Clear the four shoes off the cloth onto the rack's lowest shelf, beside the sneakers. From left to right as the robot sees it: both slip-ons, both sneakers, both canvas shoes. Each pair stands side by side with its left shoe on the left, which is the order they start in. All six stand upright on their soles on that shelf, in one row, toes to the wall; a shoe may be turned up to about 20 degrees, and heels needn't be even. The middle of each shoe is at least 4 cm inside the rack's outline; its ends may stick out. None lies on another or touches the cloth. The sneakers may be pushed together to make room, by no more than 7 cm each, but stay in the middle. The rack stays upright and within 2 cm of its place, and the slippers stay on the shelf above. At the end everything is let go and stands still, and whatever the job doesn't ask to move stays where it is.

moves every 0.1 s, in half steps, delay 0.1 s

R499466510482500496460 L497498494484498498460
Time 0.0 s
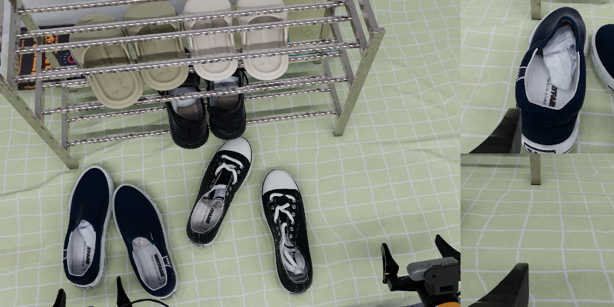C566 R590730305490540591599497513100 L436733286481539590598503519100

R498432520464502494460 L493496489466496496460
R484402555446502496460 L497494488449494488460
R469396585436502499469 L501494488440492481462
R431424599435506509482 L525500497439492473474
R407452600440510514494 L544506501442490463490
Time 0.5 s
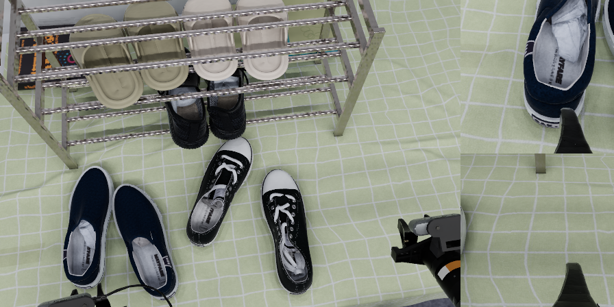C566 R586714314490567574599500513039 L435732283482564574598503521034

R382482584450516515500 L562508507451480467500
R420496552469514507500 L542504505470480481500
R411502543473514505500 L545504509473472487500
R394508535477518504500 L559500512482468496500
R362512533477520506500 L579498517488462503500
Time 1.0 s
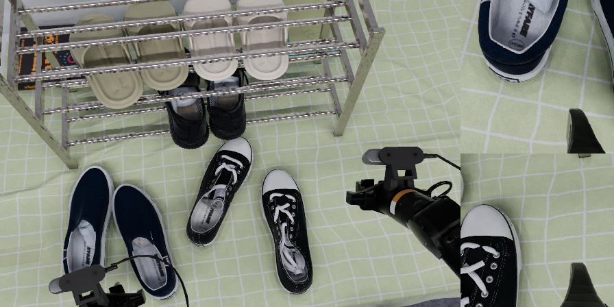C566 R565711328488585551599511504037 L447734284490586551595493530029

R351522518481524504500 L571492516503464510500
R352528506486526500500 L559488514513468513500
R354534490492526499500 L531490507513480509500
R357538480496526498500 L511494505507488507500
R361542467500526498500 L500496504504494504500
